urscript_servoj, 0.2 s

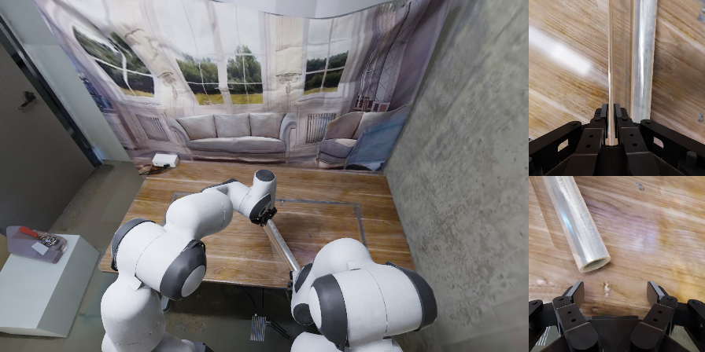R joints -18 0 27 -168 -149 153 101, 322 -213 44, 59 -14 -80, 10 -97 24, 72. L joints -19 15 -9 -119 4 134 -106, 517 -14 167, 0 1 -100, 52 -85 -1, 7. Camera -54 -47 1145, 66 4 -75, 8 -100 2
servoj([-0.3167, 0.0076, 0.4775, -2.9384, -2.5947, 2.6715, 1.7688]) # right
rq_move(39) # right
servoj([-0.3237, 0.2541, -0.1648, -2.0841, 0.0693, 2.3333, -1.8547]) # left
rq_move(235) # left

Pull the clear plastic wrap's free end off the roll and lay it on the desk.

servoj([-0.3154, 0.2697, -0.1696, -2.0731, 0.0648, 2.3319, -1.8395]) # left
rq_move(255) # left
